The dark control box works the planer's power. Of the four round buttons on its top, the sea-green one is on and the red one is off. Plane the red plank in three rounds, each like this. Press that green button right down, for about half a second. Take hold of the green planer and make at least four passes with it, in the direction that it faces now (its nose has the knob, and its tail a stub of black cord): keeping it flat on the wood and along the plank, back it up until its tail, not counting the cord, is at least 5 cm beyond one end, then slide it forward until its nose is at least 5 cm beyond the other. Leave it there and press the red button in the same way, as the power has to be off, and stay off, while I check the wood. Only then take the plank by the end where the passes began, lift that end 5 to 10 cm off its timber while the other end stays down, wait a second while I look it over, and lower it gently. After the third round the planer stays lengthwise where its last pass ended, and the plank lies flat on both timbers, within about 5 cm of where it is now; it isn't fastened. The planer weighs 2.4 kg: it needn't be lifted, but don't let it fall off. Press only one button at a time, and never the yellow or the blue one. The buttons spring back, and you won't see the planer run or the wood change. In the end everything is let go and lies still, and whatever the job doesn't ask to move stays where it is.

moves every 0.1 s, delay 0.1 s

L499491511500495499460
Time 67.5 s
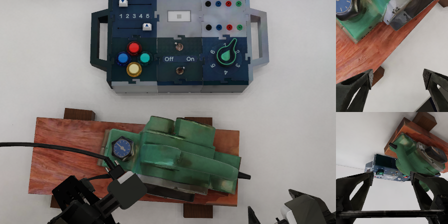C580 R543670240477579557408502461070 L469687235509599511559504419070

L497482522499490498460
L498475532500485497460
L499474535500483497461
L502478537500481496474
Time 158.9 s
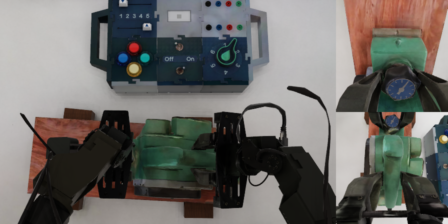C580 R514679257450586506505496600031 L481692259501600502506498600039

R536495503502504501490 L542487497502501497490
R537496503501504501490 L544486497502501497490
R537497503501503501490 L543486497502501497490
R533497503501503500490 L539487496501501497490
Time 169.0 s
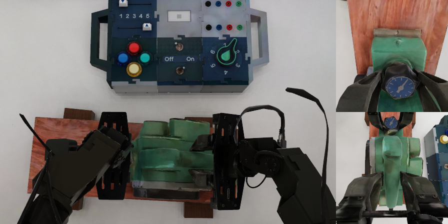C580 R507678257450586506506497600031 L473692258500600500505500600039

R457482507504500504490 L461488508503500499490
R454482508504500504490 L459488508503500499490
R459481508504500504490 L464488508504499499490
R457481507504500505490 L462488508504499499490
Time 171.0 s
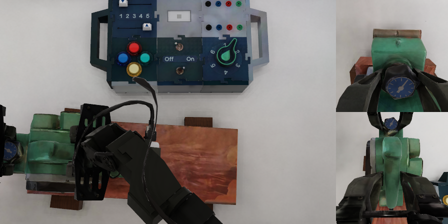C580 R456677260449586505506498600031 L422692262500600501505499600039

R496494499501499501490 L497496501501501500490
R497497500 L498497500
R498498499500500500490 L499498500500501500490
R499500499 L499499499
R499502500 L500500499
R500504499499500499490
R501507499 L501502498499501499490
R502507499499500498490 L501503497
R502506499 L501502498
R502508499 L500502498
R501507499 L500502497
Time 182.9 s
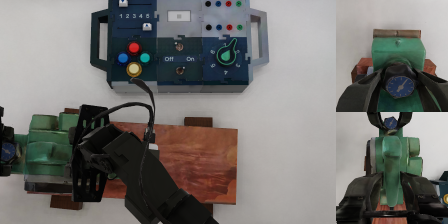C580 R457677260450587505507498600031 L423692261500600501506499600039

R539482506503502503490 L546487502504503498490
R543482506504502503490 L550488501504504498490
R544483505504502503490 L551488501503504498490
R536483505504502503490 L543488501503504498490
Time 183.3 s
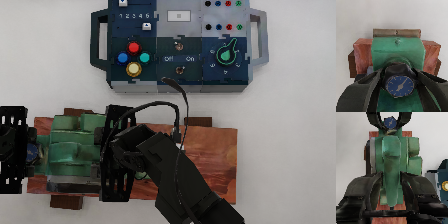C580 R471677259451587505507498600031 L436691260501600501505499600039

R536483505503503503490 L543488502503504498490
R538483505504503504490 L546487501503504498490
R534483506504503504490 L542488502504504498490
R535483506504503504490 L544488502504504498490
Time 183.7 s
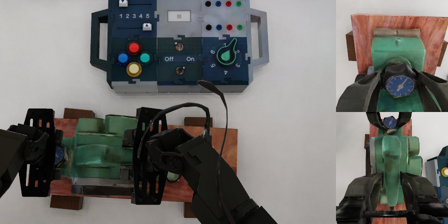C580 R482677258451587505507498600030 L448691259501600501505499600040

R538483505504503504490 L547487502503504498490
R534484506504503503490 L543487502503504498490
R536484505504503503490 L545487501503504498490
R538485504504503503490 L547487500503504498490
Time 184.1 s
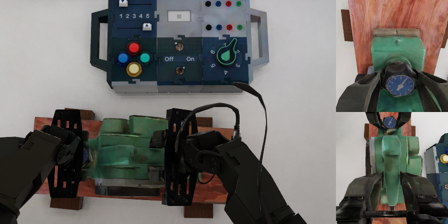C580 R494677258451587505507498600030 L459691259501600501505499600040

R534485504504503503490 L543487500503504497490
R535486504504503502490 L544486499503504497490
R537486504504503502490 L547485499503504497490
R534487504504502502490 L543485500503504497490
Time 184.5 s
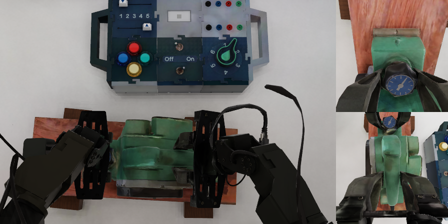C580 R506677257451587506508498600030 L471691258501600501505499600040

R536489503504502502490 L544486499503504497490
R539490503503502502490 L548485498503505497490
R534490503503502502490 L543484498503504497490
R535490503503503502490 L544484498503504497490
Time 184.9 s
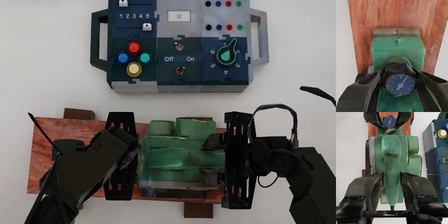C580 R518677257451587506507498600030 L483691258501600500505500600040

R536491502503503501490 L545483498503504497490
R536492502503503501490 L545483497503504497490
R532491502503503501490 L541483497503504497490
R507490502503502502490 L514485501503503498490
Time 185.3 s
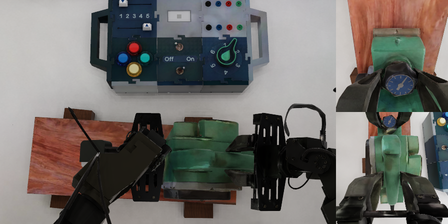C580 R529677256451587506508498600030 L494691257501600500506500600040

R485489501503501503490 L490486506502502500490
R478488502503500504490 L483487507
R467488502503500504490 L473486507
R459487504504500504490 L464486507
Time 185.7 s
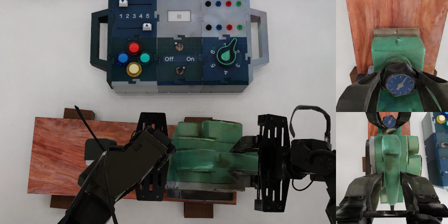C580 R526677256451587506510498600030 L492691257500600500508500600040

R450486506504499504490 L456487508503500499490
R447485508504499504490 L453487508503499499490
R456485508504499504490 L462487507503499499490
R456484507504499504490 L463488508504500499490
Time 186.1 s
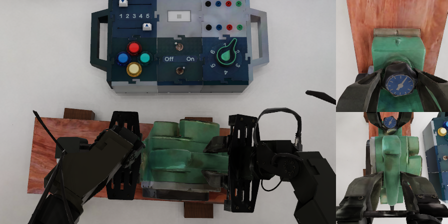C580 R513677256451587507510498600030 L478691258500600499508501600040

R454483508504499504490 L461488508504500499490
R458483508505499504490 L465488508504500499490
R455483507505499504490 L462488507503500500490
R452482507504500504490 L459489507503500500490
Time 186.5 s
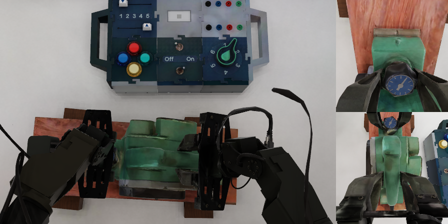C580 R502677257451587507509498600030 L467691259501600500507500600040

R456482506504499504490 L464489506503500500490
R455482506504499505490 L462489506503500500490
R453481506504499505490 L460490507503500500490
R457482505504499505490 L464489507504500500490
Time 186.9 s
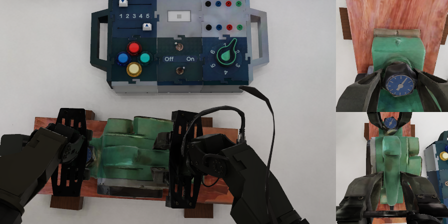C580 R490676258451587506509498600030 L455691260501600501507499600040

R455482504504499505490 L462489506504500500490
R452481504504500505490 L459490506503500500490
R456481504504500505490 L464489506503501500490
R454481503504499505490 L462489506503500500490
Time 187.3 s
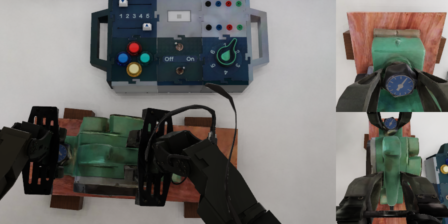C580 R478676259450586507510498600030 L443691261501600501508499600040

R452481503503499504490 L459490506504500500490
R457482502503499504490 L463489505504500500490
R456480502503499505490 L463489505503500501490
R457480501503499505490 L464489505503500501490
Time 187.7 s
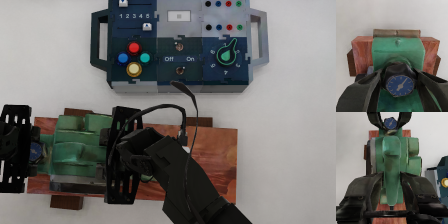C580 R467676259450587506509498600030 L432691261501600501507499600040

R464480501503499505490 L472489505503501501490
R468480500503499505490 L476489505503501501490
R470480501503499505490 L477490505503501501490
R475480500503499505490 L482490505503501501490
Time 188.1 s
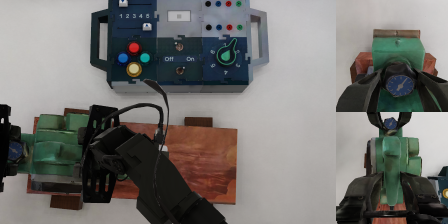C580 R458676260450586506509498600030 L423691262500600501507499600040

R485486500503500503490 L492492503
R493490500502500502490 L498494502502501500490
R495493500501500502490 L500496500501501500490
R496495500501500501490 L500497500501501500490
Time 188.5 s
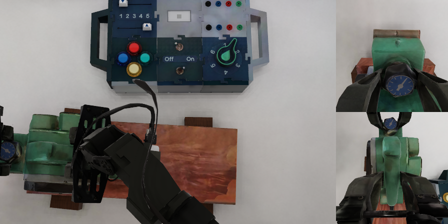C580 R456676260450586506509498600030 L422691262500600501507499600040

R497497500 L501499499500502500490
R498499500500500500490 L501500499
R499500500 L502500498
R500503500500500500490 L502501498499502499490
R501504501500500499490 L502503497
R501505500 L502503497
R501505500 L502503497
R501505500 L502503497
R501504501 L502503497
R501504501 L502502498
R501505500 L502502498
R501505500 L502503497
R500505500 L502503497
R501505500 L502503497
R500505500 L502502498
R500505500 L502502498
R500505500 L502503497
R500505500 L502503497
R500505500 L502503497
R500505500499500499540 L502502498499502500531
R500505500499500499540 L502502498499502500531
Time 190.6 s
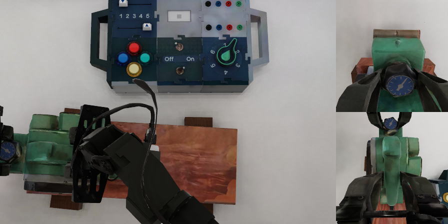C580 R457677260451587505508499600035 L422691262501600501507499600043

R500502500500500500534 L502502497499502500527
R499495501501500501515 L502500498499502500508
R499495501 L502500498
R499494501 L502499499
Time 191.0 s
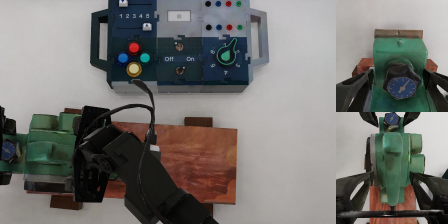C580 R457679259452588504508500600069 L422692261501600500507500600069

R499494502 L502498499
R499495502 L502499499
R505482501500501502500 L502484499
R512470500499502502500 L502469499
R518459500499503503500 L501456503502500500500
R522455502499504504500 L502450506503500499500
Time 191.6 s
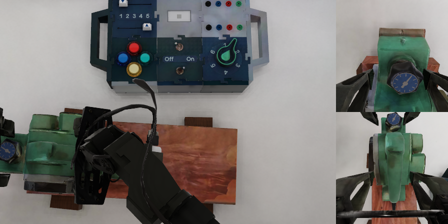C580 R459673258452588503508501600069 L422686260501600498507502600069

R527459502497506504500 L501454514504498499500
R531464500495507504500 L502459522503497499500
R536474499492509505500 L504470531504495498500
R539481499491510506500 L507483537503493498500
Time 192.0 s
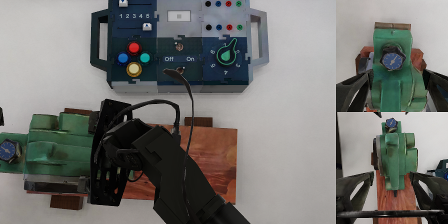C580 R469662258449586501515507599069 L422674267502600500502500600069

R541492499489511507500 L515491537503491498460
R541497498488512508500 L522494535504490497460
R540502498488512508500 L531495531504491497460
R540505498488512508500 L534496530505491496462
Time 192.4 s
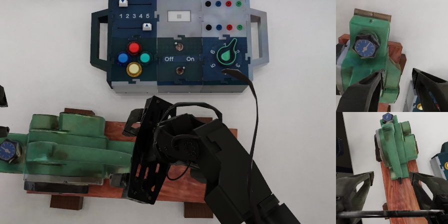C580 R482661258442581497527523594069 L428674278505600503487498599025

R540508497488512507500 L535496528505490496475
R540509498487512507500 L536496527505490497492
R538509497487512508500 L537496525505490497500
R538509497487512508500 L538495525505490496500
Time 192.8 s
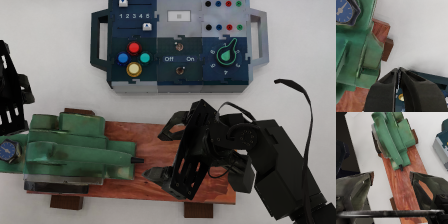C580 R496665257435576493536539585069 L439675288507599508472495596000

R539510498487513508500 L537495525505490496500
R539509498488513508500 L537495524505490497500
R539511497487512507500 L538494524505489497500
R538510497487512507500 L538493524506490496500
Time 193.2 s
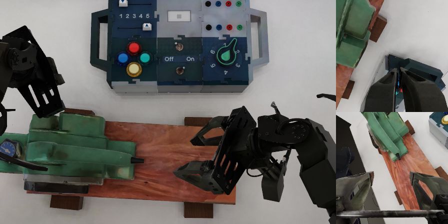C580 R509669257428569492544554572069 L451677296509599513456493590000

R537511496487512508500 L537494525506490496500
R538512497486513508500 L537495524506490497500
R538513497486513508500 L537496524505490497500
R538515496485512508500 L536497524505491497500
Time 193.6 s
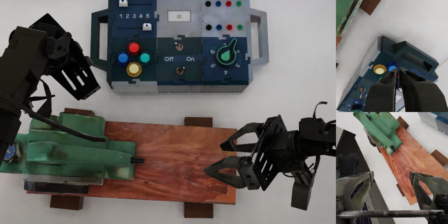C580 R523672257422562493548566557069 L463679305510598518443491581000

R538516496485512508500 L535501524505491497500
R537517496485512508500 L533504523505491497500
R535519497485513508500 L530508522505493497500
R533523496484513509500 L528512521505494497500
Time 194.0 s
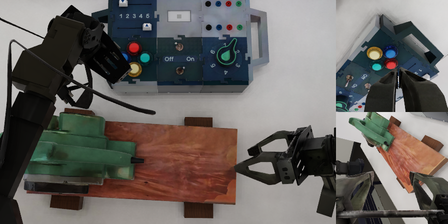C580 R536677257417555495549578539069 L473685313510597522432491573000

R529527496485513509500 L525515521505495498500
R525530496485513509500 L524515520505496498500
R517535497486512508500 L518505513504498498500
R510538497487511507500 L511493507503500498500
